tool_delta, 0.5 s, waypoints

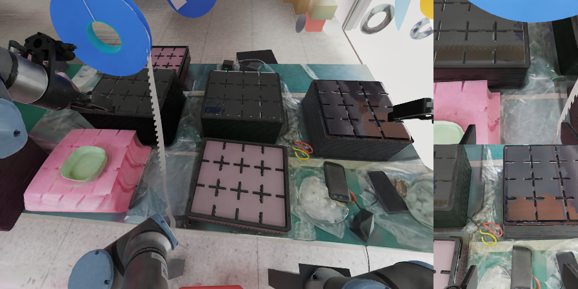R 424 329 269, 6 87 50, 99 -1 -11, 88. L -338 353 348, 7 89 45, 99 -2 -11, 87. Camera 750, -4 84 54, 100 4 0

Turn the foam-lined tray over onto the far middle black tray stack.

L427688586502478503500
